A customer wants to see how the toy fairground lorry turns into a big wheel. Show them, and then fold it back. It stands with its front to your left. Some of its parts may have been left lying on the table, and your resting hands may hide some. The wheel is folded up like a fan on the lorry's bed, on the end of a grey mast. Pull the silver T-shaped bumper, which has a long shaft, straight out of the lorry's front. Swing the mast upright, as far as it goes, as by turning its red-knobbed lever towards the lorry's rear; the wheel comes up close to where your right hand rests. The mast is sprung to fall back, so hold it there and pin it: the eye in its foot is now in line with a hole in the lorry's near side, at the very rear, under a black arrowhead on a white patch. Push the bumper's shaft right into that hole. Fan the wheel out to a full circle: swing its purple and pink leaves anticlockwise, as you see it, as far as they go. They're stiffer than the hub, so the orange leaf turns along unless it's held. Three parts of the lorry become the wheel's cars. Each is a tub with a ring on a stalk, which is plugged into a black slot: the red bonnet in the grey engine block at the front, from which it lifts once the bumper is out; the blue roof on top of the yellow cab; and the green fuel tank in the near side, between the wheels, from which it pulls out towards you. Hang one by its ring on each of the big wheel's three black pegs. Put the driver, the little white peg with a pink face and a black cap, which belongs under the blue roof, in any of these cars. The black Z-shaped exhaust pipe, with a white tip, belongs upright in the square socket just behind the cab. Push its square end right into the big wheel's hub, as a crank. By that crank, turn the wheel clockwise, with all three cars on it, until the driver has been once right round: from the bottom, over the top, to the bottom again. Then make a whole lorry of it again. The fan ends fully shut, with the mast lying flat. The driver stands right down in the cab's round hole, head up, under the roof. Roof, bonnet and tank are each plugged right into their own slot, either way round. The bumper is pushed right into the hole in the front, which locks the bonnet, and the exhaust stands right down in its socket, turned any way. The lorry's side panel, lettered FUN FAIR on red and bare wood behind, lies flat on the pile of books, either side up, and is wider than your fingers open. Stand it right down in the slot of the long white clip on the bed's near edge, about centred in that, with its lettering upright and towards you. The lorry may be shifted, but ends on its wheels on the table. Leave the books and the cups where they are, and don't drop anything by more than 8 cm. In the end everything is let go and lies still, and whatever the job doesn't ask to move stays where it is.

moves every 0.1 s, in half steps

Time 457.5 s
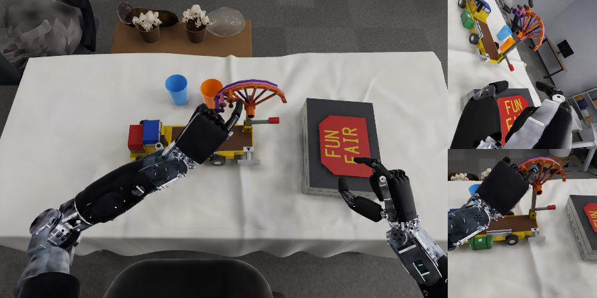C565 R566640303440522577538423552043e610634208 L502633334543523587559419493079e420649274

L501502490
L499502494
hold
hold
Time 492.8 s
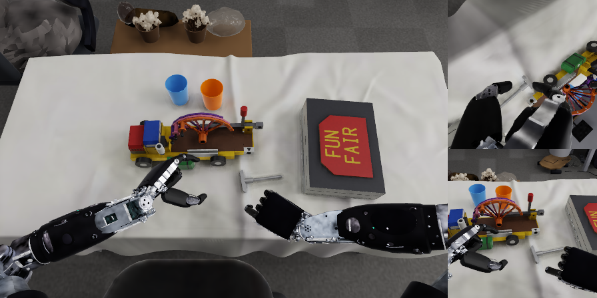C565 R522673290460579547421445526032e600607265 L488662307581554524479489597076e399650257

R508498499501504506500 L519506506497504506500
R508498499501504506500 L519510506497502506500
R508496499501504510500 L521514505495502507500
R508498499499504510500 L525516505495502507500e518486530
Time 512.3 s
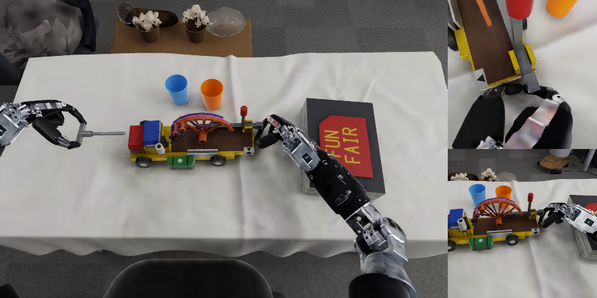C565 R525687347446582517531501595000e577649270 L413659334561578487494521598059e397603265

R496504497 L482524504506500501490
R496502499 L482524504506500499490
R496502499 L482524504506500499490
R496502497 L482526504506500501490
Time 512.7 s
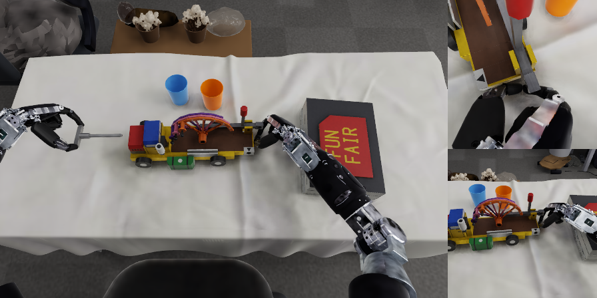C565 R525687347446582518531500595000e577649270 L409664335561579490495516598059e397606266

R496502497 L488518504
R498502498 L492520503504500499490
L494526503508500499490
R498502498 L494530503508500499490
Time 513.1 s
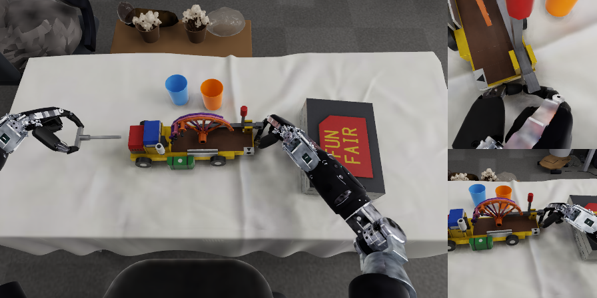C565 R525687347446582518531500595000e577649270 L408668336561579494495512599059e397609267

L494528503506500497490
L495526505506500497490
R498502498 L497524504
L496522503504500499490
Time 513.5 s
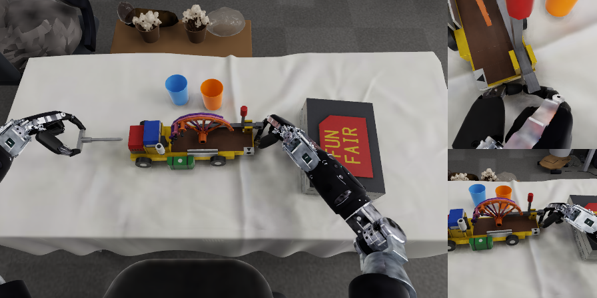C565 R525687347446582518531500595000e577649270 L407673337562578497495508600059e398613268

L496520503506500499490
L496518503
L500514502504500499490
L504512501
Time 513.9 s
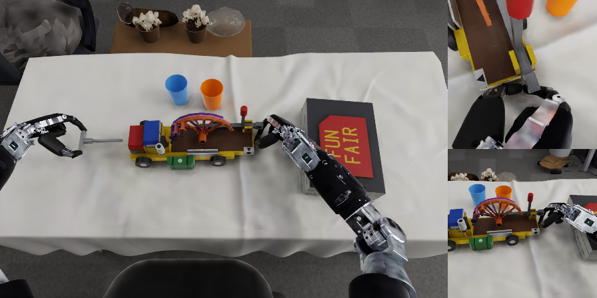C565 R525687347446582518531500595000e577649270 L406676338562578499495505600059e398615269

L506512501
R498502498 L506512501502500498490
L504510501
L504510501
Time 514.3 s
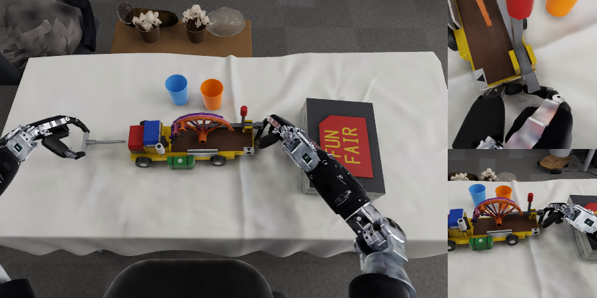C565 R525687347446582518531500595000e577649270 L407679338563578500495504600059e399616269

L504508501502500498490
L504508501
L502508502504500497490
L504508501
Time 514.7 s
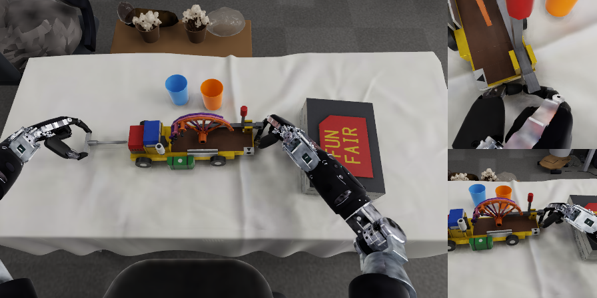C565 R525687347446582518531500595000e577649270 L408680338564577501495503600059e399618270

L504510501
L504510501
L504510501502500498490
L504508501
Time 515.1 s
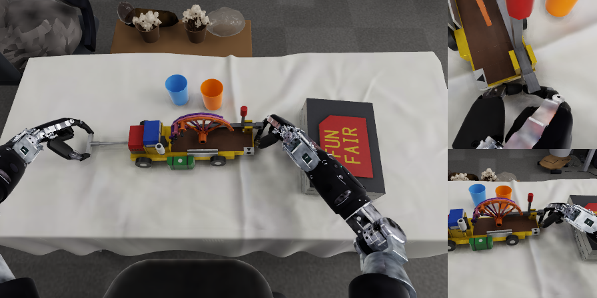C565 R525687347446582518531500595000e577649270 L409682338564577501496502600059e400619270

L502506500
hold
hold
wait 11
L506498501502504500490
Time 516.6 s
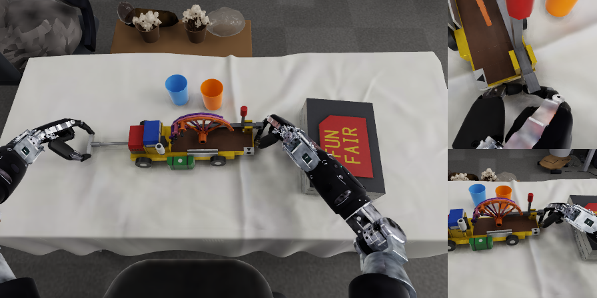C565 R525687347446582518531500595000e577649270 L409682338564576502496501600059e400620270

L510496503504510499490
L510500503502508500490
L506506501
L504502497
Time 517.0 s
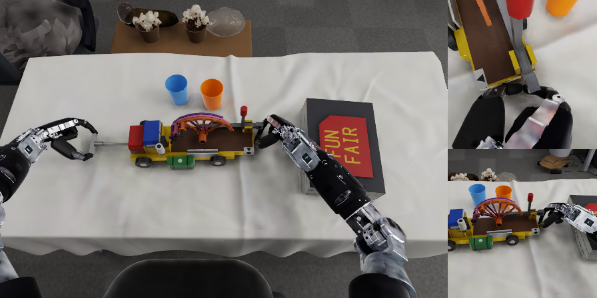C565 R525687347446582518531500595000e577649270 L411683339565576500500500600059e401620271

L503496494
L504492497
L503490504
L503496508
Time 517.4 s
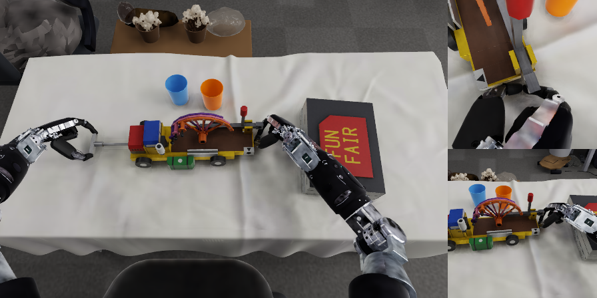C565 R525687347446582518531500595000e577649270 L411682339565576500500500600059e400619271

L503502510
L504508503
L506510497
L503506496
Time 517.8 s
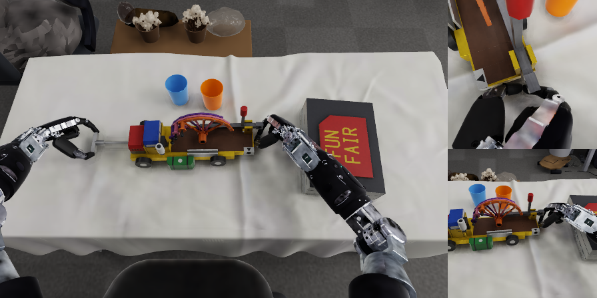C565 R525687347446582518531500595000e577649270 L412683339565576500500500600059e401620271

L503502494
L501498492
L501496494
L501494496
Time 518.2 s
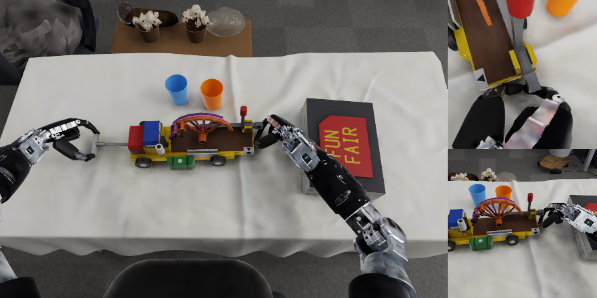C565 R525687347446582518531500595000e577649270 L412682338565576500499500600059e400619271

L504490499
L504494503
L505500507
L505502505
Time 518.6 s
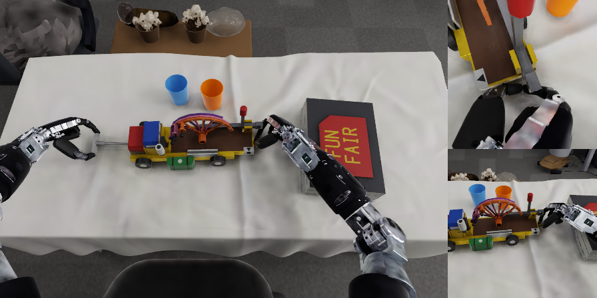C565 R525687347446582518531500595000e577649270 L413682339564576500500500600059e401619271

L506500501
L508500501
L510500501
L508500499
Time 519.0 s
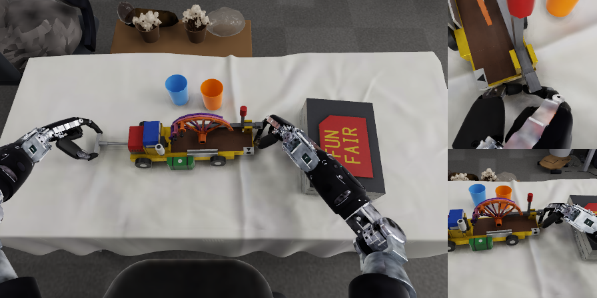C565 R525687347446582518531500595000e577649270 L414682339565576500500500600059e401619271

hold
hold
hold
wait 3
L504498497500496500490
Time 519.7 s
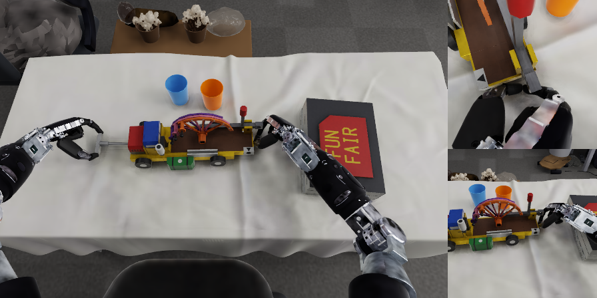C565 R525687347446582518531500595000e577649270 L415682339565576500499500600059e401618271

L507498495502492500490
L506498497502494500490
L506498499
L508498501
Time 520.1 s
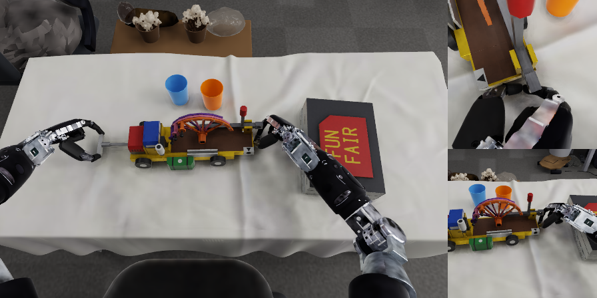C565 R525687347446582517531500595000e577649270 L416682338565576503496500600059e400617270

L510500503
L510500503
L508500501
L508500501
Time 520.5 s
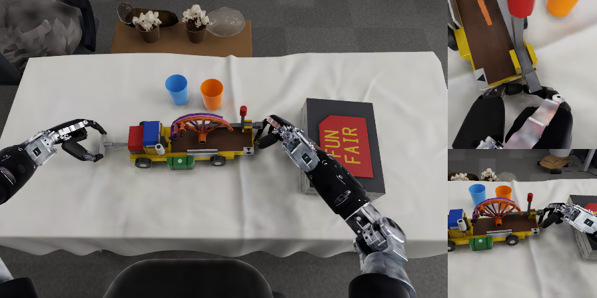C565 R525687347446582517531500595000e577649270 L418682338565576503496500600059e400616270

L510498501
L510498503
L510500503
L508500501
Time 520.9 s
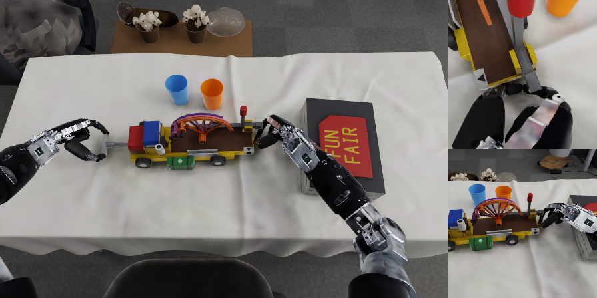C565 R525687347446582517531500595000e577649270 L419682338565576503496500600059e400616270

L506500501
hold
hold
hold
L502500502500500500523
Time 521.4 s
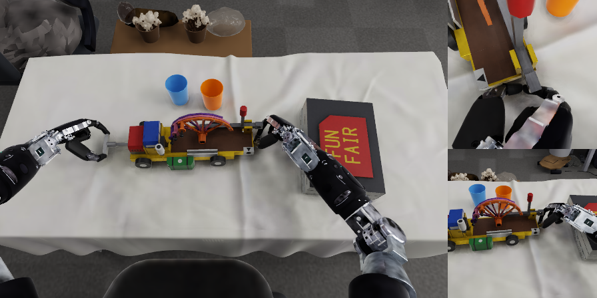C565 R525687347446582517531500595000e577649270 L420682338565576503496500600059e400616271

L502500502500500500523
L500500500500500500517
L498498500500500500506
hold
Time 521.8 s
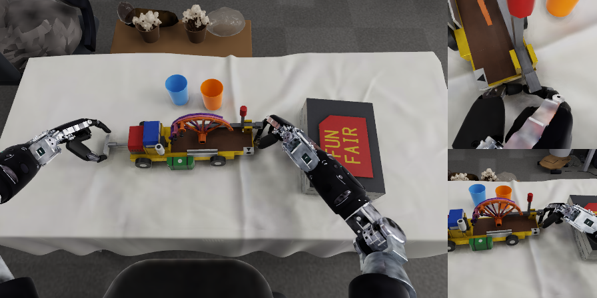C565 R525687347446582517531500595000e577649270 L420682338565576503496500600069e400616271

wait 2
L490504503
L483510506
L483514506
L483514506
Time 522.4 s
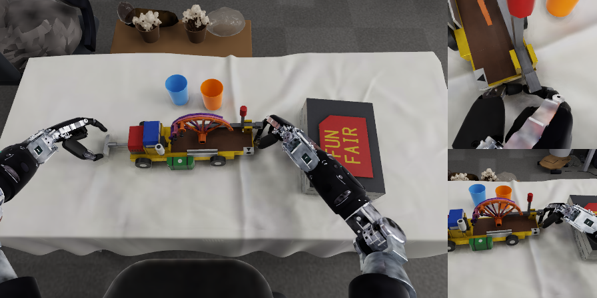C565 R525687347446582517531500595000e577649270 L417683340565576503496499600069e401619271

L481514507
L481514507
L488510504
L498506500500500500460
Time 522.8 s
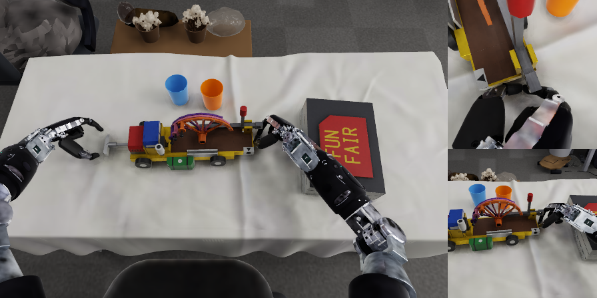C565 R525687347446582517531500595000e577649270 L413685341564576503496499600061e402622272

L502502500500500500460
L502502500500500500460
L502502498500500500471
L502502498500502500488
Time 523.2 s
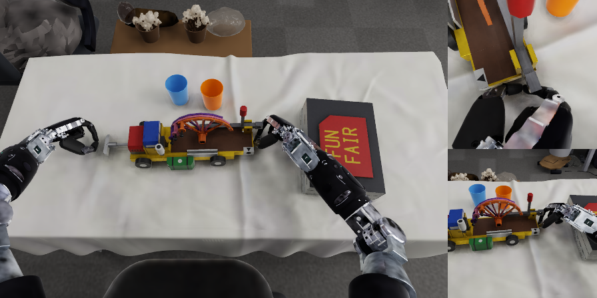C565 R525687347446582517531500595000e577649270 L414685341565576503496499600000e402622272

hold
hold
hold
L508504501
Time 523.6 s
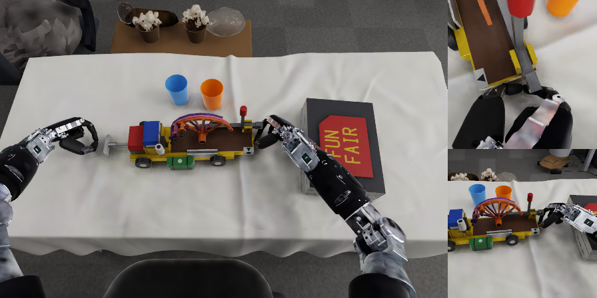C565 R525687347446582517531500595000e577649270 L414685341565576503496499600000e402622272

L516504500
L518506500
L510502501
L510500501
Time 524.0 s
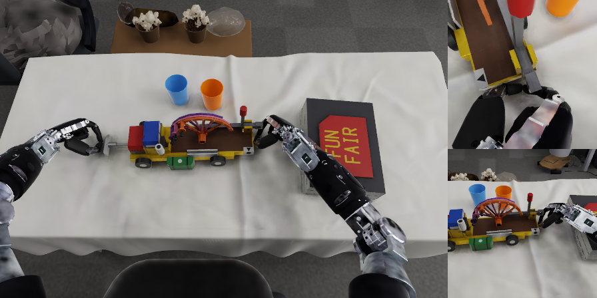C565 R525687347446582517531500595000e577649270 L417686341565576503496499600000e403622273

L512498502
L512498502
L510500501
L510498501
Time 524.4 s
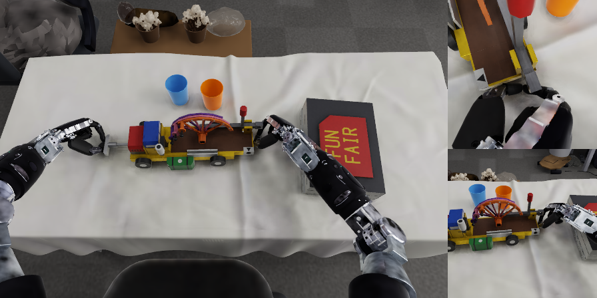C565 R525687347446582517531500595000e577649270 L419686341565576503496499600000e403621273

L510498501
L512498500
L512498500
L514500500
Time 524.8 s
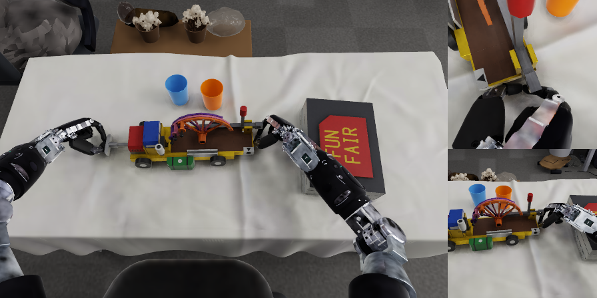C565 R525687347446582517531500595000e577649270 L419686341564577503496499600000e403620273

L516500500
L518498500
L522498501
L524500501
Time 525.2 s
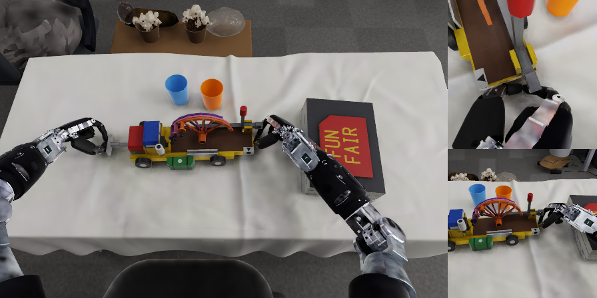C565 R525687347446582517531500595000e577649270 L420686341563577504495499600000e403620273

L522500501
L522500499
L522500499
L514500500
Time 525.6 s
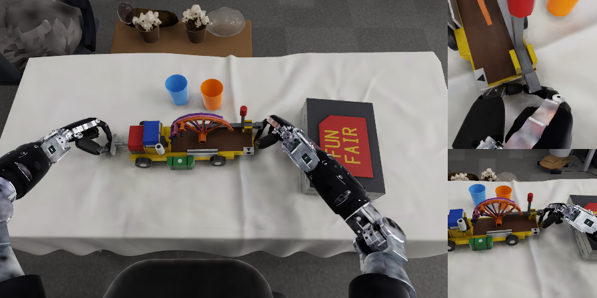C565 R525687347446582517531500595000e577649270 L423686341564577503496499600000e404620273

L504498501
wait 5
L506500499
L510502499
L512502498
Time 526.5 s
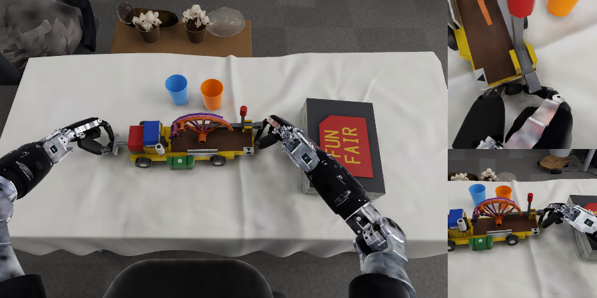C565 R525687347446582517531500595000e577649270 L425686341565576503496499600000e404619274

L512500498
L512500498
L508500501
L508500501
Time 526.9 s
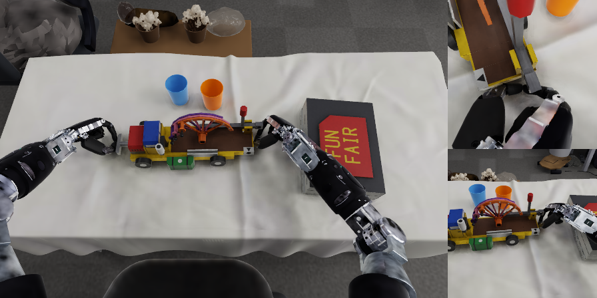C565 R525687347446582517531500595000e577649270 L427686341565576503496499600000e404619274

L508500501
L508500501
L508500501
L506500499
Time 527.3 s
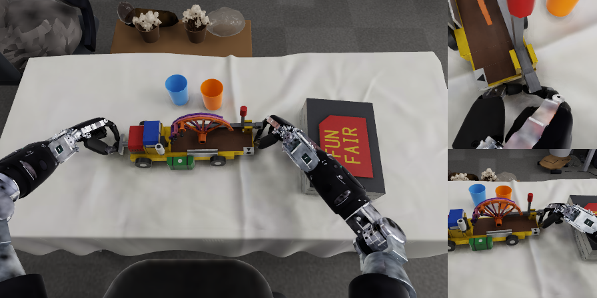C565 R525687347446582517531500595000e577649270 L429686341565576503497499600000e405619274

L506500499
L508500501
L508498501
L510498501
